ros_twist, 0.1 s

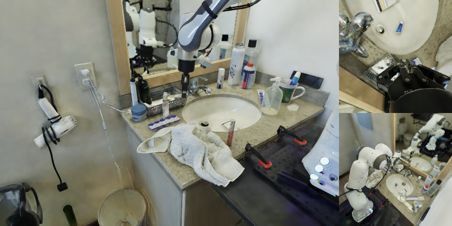R 589 101 91, -3 8 -100, -80 60 7, 17. Camera -99 622 503, 72 -46 -51, -54 -84 -1

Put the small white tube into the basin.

twist: {linear: {x: -0.123, y: -0.061, z: -0.046}, angular: {x: -0.03, y: -0.03, z: -0.19}}
gripper: {position: 0.000}
